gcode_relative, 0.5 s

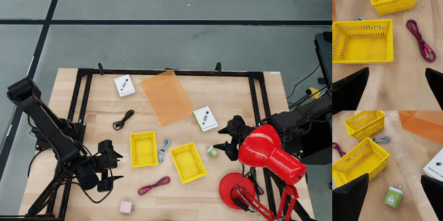R -35 -203 132, 12 75 -66, 91 -34 -22, 67. L -154 196 115, 10 -65 -75, -99 -12 -3, 73. Camera -336 7 1023, 43 1 -90, 2 -100 0

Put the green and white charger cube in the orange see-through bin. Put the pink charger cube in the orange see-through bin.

T1 G91 G1 X-19.3 Y11.5 Z-51.9 A-28.5 B2.1 C-16.6 S56.7
T2 G91 G1 X-127.4 Y-10.4 Z-38.0 A29.8 B5.0 C-8.5 S66.4
